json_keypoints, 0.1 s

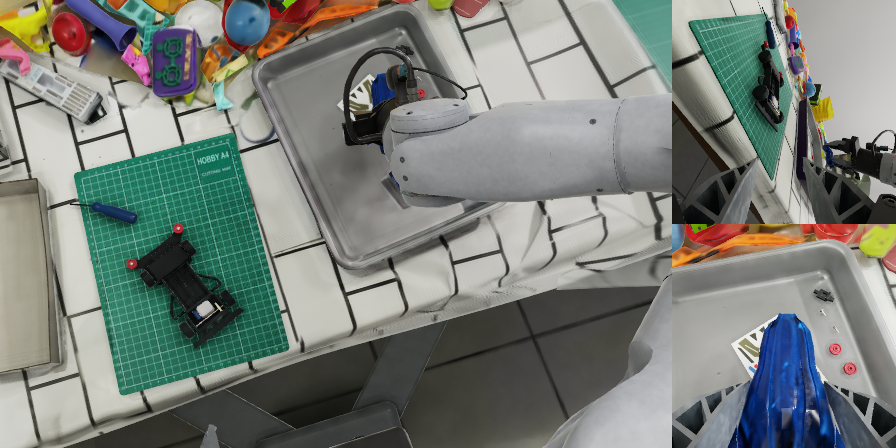R 445 -198 69, 49 -6 -87, -12 -99 0, 51. L 127 119 65, 92 -32 -24, 14 -31 94, 32. Camera 95 -18 1105, 22 -7 -97, -29 -96 0
{"right": {"points": [385.7, -191.7, 173.5, 449.1, -163.1, 69.5, 440.9, -233.6, 69.3]}, "left": {"points": [17.2, 157.6, 93.9, 130.8, 111.3, 89.1, 123.4, 127.6, 40.1]}}

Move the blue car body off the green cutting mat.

{"right": {"points": [389.4, -231.4, 173.2, 451.4, -223.5, 69.6, 448.0, -252.9, 69.6]}, "left": {"points": [17.2, 157.7, 93.9, 130.7, 111.4, 88.7, 123.5, 127.5, 40.4]}}
